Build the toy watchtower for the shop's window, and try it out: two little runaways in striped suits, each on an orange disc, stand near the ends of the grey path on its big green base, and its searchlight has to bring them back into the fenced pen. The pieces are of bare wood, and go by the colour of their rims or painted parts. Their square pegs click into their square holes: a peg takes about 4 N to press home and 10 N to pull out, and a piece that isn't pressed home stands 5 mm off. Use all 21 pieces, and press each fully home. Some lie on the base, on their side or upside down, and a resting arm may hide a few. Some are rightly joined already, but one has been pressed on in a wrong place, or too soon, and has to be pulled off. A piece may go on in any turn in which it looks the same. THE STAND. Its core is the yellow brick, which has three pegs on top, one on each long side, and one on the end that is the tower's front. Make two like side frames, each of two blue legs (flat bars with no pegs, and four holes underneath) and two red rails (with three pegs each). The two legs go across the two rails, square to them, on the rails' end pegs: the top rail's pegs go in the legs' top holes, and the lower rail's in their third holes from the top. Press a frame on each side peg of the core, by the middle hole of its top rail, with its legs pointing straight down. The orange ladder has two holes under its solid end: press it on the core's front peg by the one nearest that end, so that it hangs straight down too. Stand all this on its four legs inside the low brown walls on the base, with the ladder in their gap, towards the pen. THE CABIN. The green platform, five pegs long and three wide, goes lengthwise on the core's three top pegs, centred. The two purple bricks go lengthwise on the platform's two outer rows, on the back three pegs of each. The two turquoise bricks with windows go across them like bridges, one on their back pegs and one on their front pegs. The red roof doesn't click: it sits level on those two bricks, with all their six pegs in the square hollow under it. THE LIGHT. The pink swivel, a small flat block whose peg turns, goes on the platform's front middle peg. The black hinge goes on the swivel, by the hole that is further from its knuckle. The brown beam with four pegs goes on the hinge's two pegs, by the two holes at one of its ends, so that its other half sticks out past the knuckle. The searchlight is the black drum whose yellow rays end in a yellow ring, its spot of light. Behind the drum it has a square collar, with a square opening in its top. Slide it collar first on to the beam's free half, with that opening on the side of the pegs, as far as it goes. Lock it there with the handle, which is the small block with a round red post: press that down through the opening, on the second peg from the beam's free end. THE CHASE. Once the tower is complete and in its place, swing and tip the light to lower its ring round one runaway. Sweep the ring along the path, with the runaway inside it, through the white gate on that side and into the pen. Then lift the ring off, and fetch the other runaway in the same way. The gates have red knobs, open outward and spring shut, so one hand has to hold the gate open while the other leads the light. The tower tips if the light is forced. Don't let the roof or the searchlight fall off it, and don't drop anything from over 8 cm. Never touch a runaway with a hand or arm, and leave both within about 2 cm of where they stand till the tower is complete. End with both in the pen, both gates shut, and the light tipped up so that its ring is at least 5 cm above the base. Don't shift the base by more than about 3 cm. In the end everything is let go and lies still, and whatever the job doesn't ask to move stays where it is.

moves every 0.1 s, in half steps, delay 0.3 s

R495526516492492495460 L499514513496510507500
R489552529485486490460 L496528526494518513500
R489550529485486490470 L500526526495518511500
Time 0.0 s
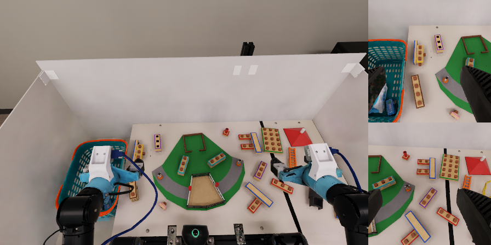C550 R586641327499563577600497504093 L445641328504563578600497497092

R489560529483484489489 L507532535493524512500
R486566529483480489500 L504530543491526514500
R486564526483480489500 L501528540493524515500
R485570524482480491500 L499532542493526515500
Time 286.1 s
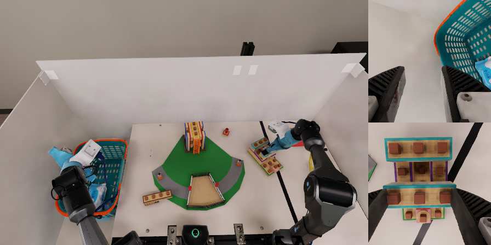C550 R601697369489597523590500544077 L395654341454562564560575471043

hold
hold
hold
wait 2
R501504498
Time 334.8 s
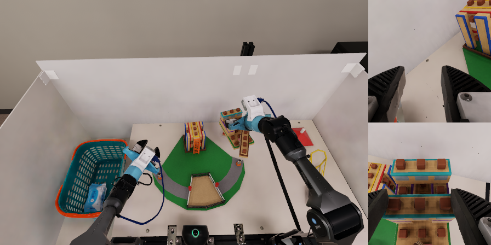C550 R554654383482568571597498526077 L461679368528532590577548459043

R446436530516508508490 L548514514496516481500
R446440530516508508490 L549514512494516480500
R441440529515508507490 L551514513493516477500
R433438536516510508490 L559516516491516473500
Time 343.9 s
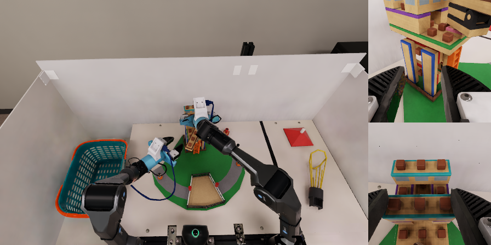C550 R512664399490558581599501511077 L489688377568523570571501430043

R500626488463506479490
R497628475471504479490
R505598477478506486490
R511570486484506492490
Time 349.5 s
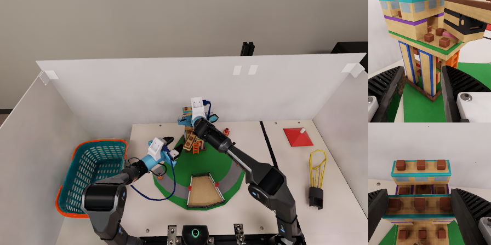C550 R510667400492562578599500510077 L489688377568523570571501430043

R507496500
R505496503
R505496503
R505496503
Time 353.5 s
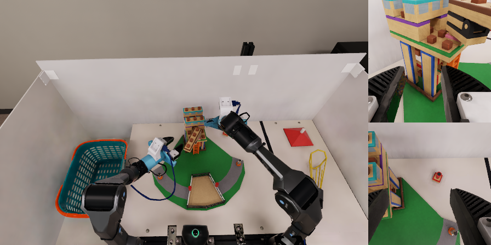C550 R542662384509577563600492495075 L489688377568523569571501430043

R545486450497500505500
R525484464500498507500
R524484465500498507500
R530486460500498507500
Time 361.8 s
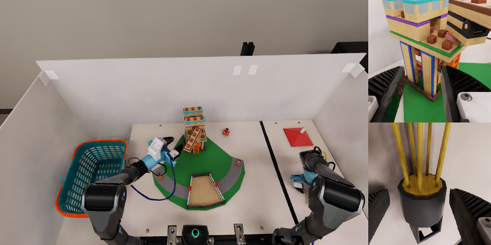C550 R643716321540588475580453463075 L489688377568523569571501430043

R501504487497500501460
R502504489497500501460
R500502493497500501460
R500502493497500501460
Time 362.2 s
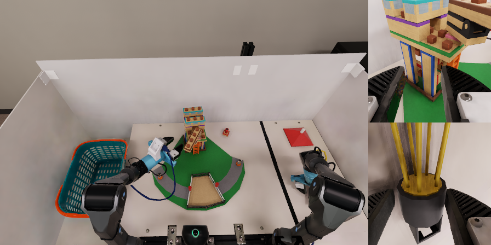C550 R643716321541588474580452463054 L489688377568523569571501430043

R500502493497500501460
R499502494
R499502494
R499502494
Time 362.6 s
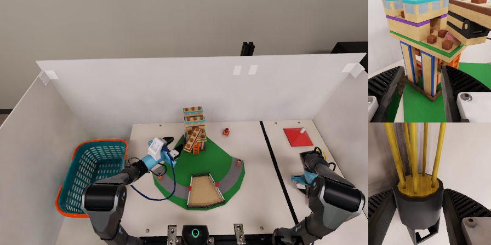C550 R644716320541587474580452463054 L489688377568523569571501430043

R499502494
R499502494
R498502496
R498502496
R498502496
R498502496
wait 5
R496478500500492500490 L497492498505490510500
R492456502500484500490 L493484496512480519500
R479448508501470498490 L486478491516476531500
R467444522505458496490 L482474487517478537500
R448448531509454494490 L480472487513482539500
R434452534509454494490 L478474486511486540500
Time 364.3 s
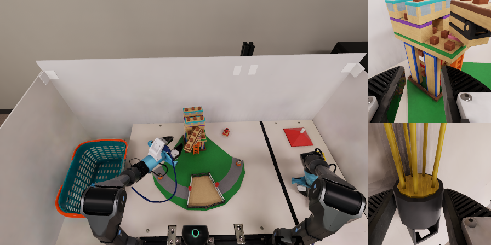C550 R642715318541587473582452468054 L488687377563524574575507434043

R444458533509464494490 L482482487507488530500
R441460534509462494490 L481474486506488532500
R434460534510456495490 L477464483504484535500
R449466532510466495490 L482470487502488527500
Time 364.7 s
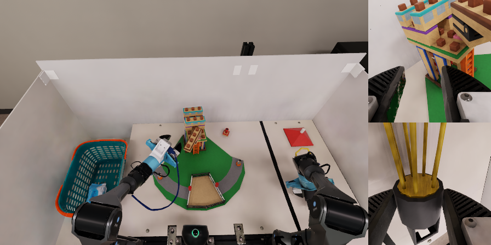C550 R633709318546587481587452488054 L485682376550529581576529442043

R445466531510464495490 L477462483496490528500
R437466533510460495490 L473452479489490529500
R422462534509452496490 L466440472481490530500
R445468531511466497490 L472456477483498520500
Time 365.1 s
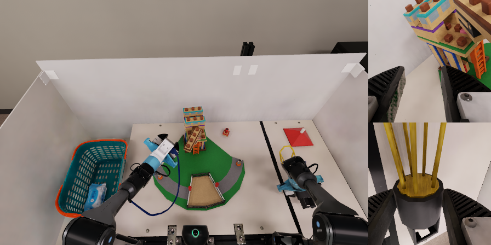C550 R623706319550586491587451506054 L482678374539535585574544448043

R443468530510466499490 L471460475479504515500
R434468530512462500490 L473458469472518506500
R420464530513452501490 L471444463469526500500
R417464531516450505490 L481436459472534487500
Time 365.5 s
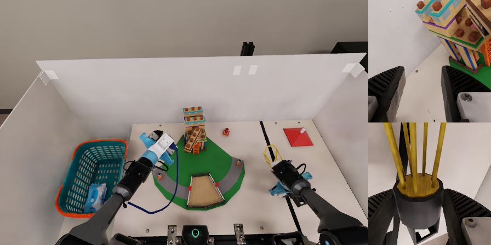C550 R613703321552585501583449524054 L477669371528546584570550449043

R418466529516450508490 L484436457475536480500
R416466528517450511490 L493448462489540479500
R413466526517450511490 L500462467500544481500
R410466526517450511490 L508482479504534486500
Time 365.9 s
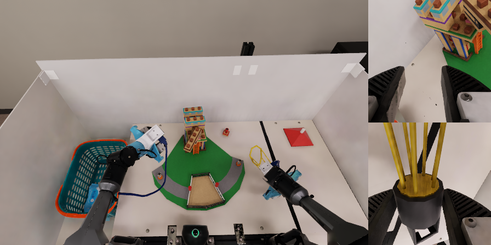C550 R602700323550585516574448543054 L470660368537558572563541434043

R409464525514450511490 L513490487503522492500
R404462525514448509490 L514494492500510496500
R401460525512448507490 L511496493499506497500
R396456527512448507490 L511498493499506497500
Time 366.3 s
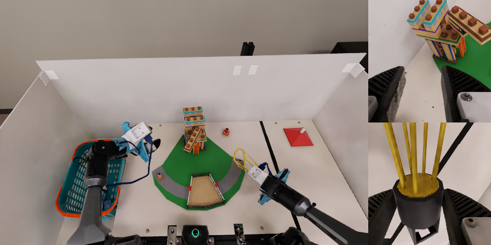C550 R591698325541585532562448559054 L468655364554555564554535424043

R395452528512448507490 L511498493499506497500
R390450528510448504490 L510498495
R389452527509450501490 L507500497
R414458524510464504490
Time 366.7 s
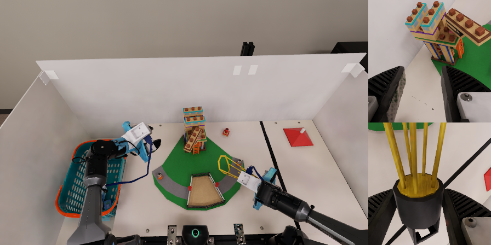C550 R578695326531585542543448574054 L468654364556555562553535422043

R417458523508466503490
R408456522508460503490
R418458522508466503490
R410456519508464503490
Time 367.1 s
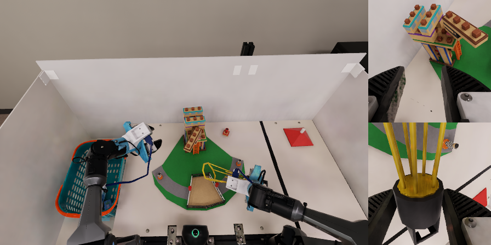C550 R566692327522585548523448582054 L469654363557554562552534422043

R400454520507460500490
R413456518508466503490
R409456516506464501490
R403454515504462500490
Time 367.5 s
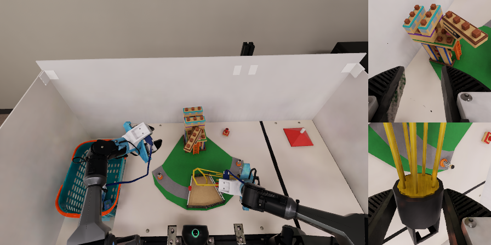C550 R556690328517585551506448585054 L469654363557554562552534422043

R413458514505468503490
R410456512506464506490
R401456511504458509490
R387452511504450509490
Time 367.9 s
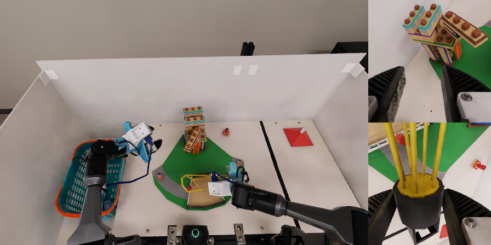C550 R544687330512584553484449585054 L469654363557554562552534422043

R379450512504446512490
R378448511504444512490
R379446512504446512490
R380446510504446512490
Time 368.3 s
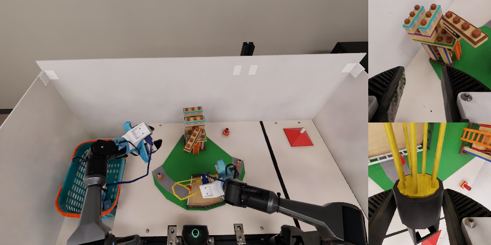C550 R533685332503585553465451580054 L469654363557554562552534422043

R380444510503446514490
R380444510503448514490
R385442510505454515490
R398444509506462513490
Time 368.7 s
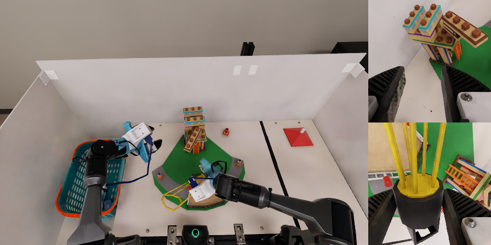C550 R520682332491586550445453570054 L469654363557554562552534422043

R409444509506468513490
R421446509505472515490
R431448509505474515490
R439450507505478515490
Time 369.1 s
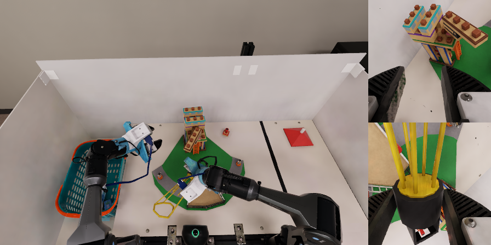C550 R506680334480587545430455556054 L469654363557554562552534422043

R445452505505482515490
R452452505505486515490
R459452509505484515490
R464454515506480513490
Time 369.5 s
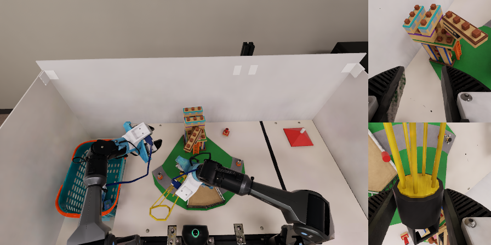C550 R499678334475588541424456547054 L469654363557554562552534422043

R467454519506478513490
R465452518508476514490
R465452514507482516490
R466452509508488517490
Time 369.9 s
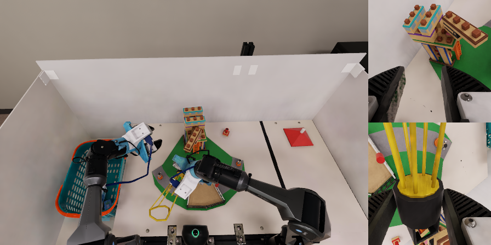C550 R497678336472588537420457542054 L469654363557554562552534422043

R467452508508494517490
R470452507508498517490
R470452507508498517490
R471454505508498517490
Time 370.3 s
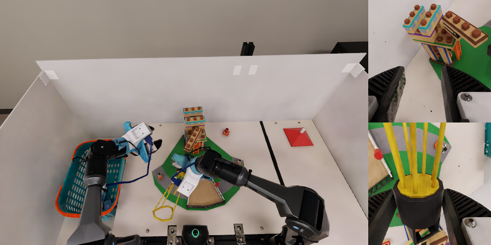C550 R496678337469589534416458535054 L469654363557554562552534422043

R476460504505498515490
R486474500504500509490
R494482499
R498490499
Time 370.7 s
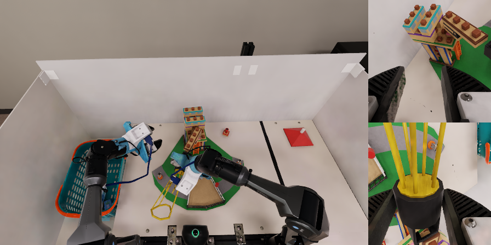C550 R494675338466587536418454533054 L469654363557554562552534422043

R500494500
hold
hold
hold
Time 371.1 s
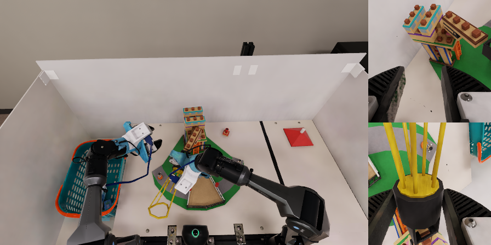C550 R493672338463585537419451533054 L469654363557554562552534422043

hold
R498500503
R496500510501504498490
R494500513504506498490
R495506516502508497490
R497514512501506494490
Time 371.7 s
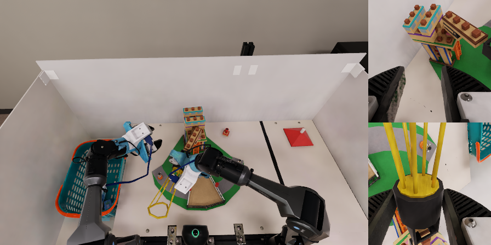C550 R492671338462585537420450533054 L469654363557554562552534422043

R502516508499504494490
R505516503499502494490
R503514502499500494490
R503514502499500494490
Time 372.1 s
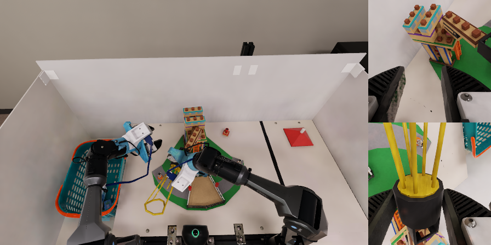C550 R491670340462584540422448535054 L469654363557554562552534422043

R506514501499500494490
R504512500
R503508502
R502506501
R502504501
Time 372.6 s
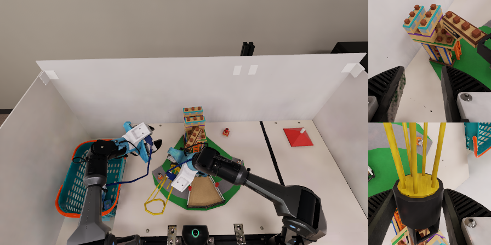C550 R491671340463584540421449535054 L469654363557554562552534422043

hold
hold
hold
R506500506498502499490
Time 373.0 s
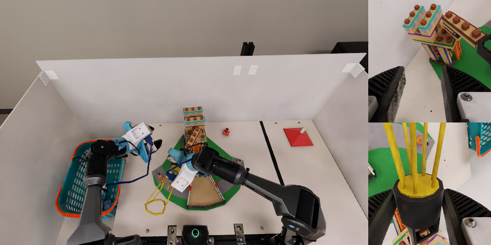C550 R491672340465585540421450535054 L469654363557554562552534422043

R507500511
R507500511497502501490
R506500513
R504498512
R504500509
R504500509
R502502508
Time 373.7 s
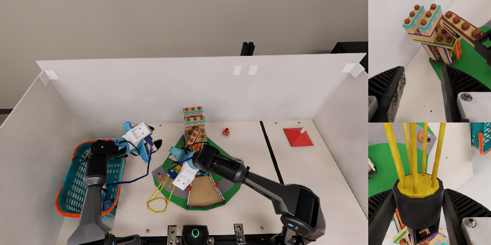C550 R493672342466585540420451536054 L469654363557554561552534422043

R500502507
R498502503
R496502502
R494502501
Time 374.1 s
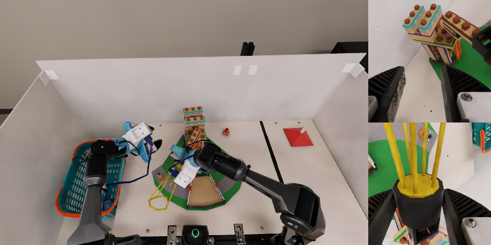C550 R494672344466585540420452536054 L469654363557554561552534422043

R496502500
R496502500
R496502500
hold
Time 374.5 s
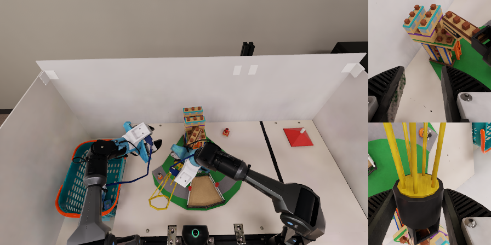C550 R494672344466585540420452536054 L469654363557554561552534422043

hold
hold
hold
hold
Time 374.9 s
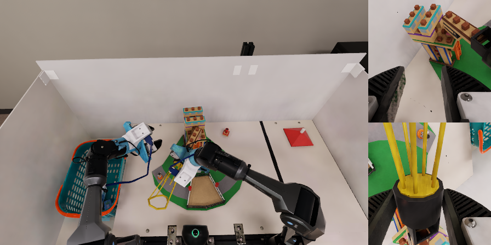C550 R493672344465585539421451536054 L469654363557554561552534422043

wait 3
R499500502
L517492522492500497460
L533484545483500497460
L534482547483500497471
L539486551482498498491
L546488555481496500500
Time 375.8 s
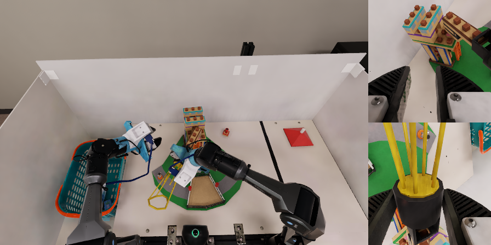C550 R493673344465585539421451536054 L471654365558555560552532421019

L553488562479496499500
L538490545484496499500
L540494542487494499500
L550494545486494500500
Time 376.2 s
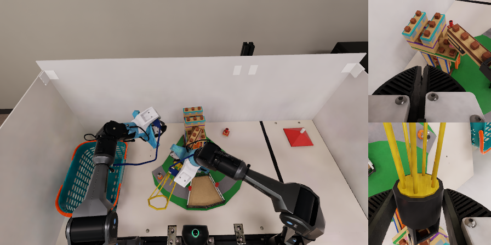C550 R493673344465585539421451536054 L478652375559560554553522418000

L560492554486492500500
L544494539488494500500
L545498538490492501500
L552498542493492500500
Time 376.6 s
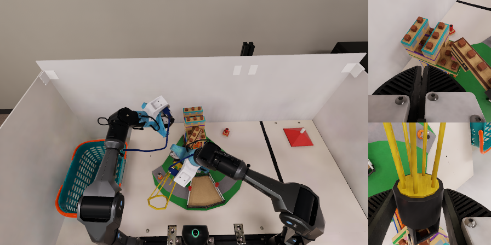C550 R493673345465585539421451536054 L486651383558564550555514418000

L564498549493492500500
L549498535494494501500
L550506529493490500500
L550510526493488500500
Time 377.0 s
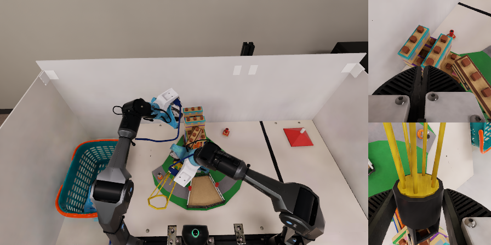C550 R493673345465585539421451536054 L495652391557567548558508419000

L552510526494488499500
L546510522496490500500
L528504515497492501500
L517506511500494500500
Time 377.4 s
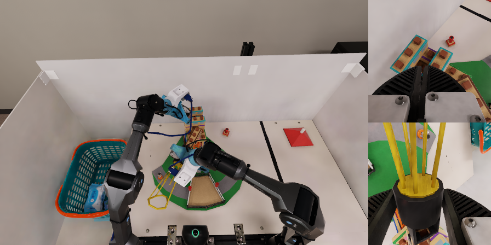C550 R493673345465585539421451536054 L505655397555570546562503422000

L510508506
L508508505503496499500
L509506508504494500500
L509500508506494499500
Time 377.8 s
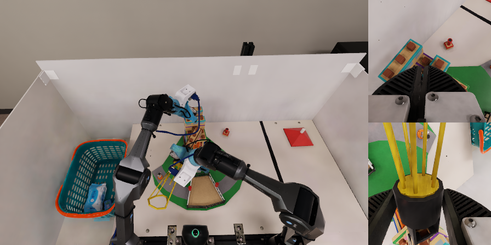C550 R493673345465585539421451536054 L509659398554571545564500423000

L509498508506494499500
L506498509506496499500
L505496508507496500500
L503490507507496500500
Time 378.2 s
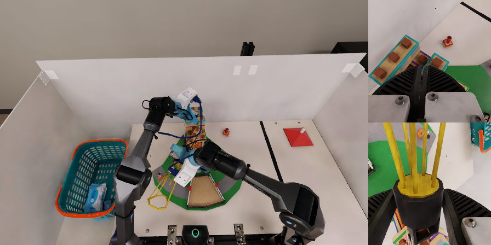C550 R493673345465585539421451536054 L511663398553572544565498424000

L503486507507496500500
L501480506507498500500
L499480506507498500500
L499480506509498501500
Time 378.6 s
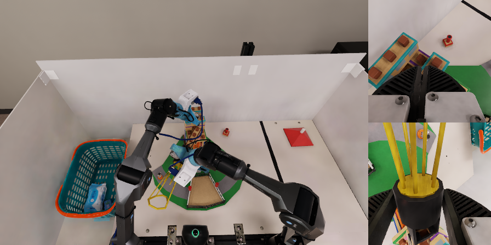C550 R493673345465585539421451536054 L512665398553573544566498425000

L499480506509498501500
L499480506507498500500
L500482504506498499500
L499484502
L500488500
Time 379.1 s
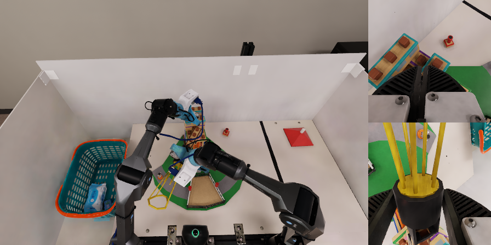C550 R493673345465585539421451536054 L512665399552572545566499425000

L500494500
hold
hold
hold
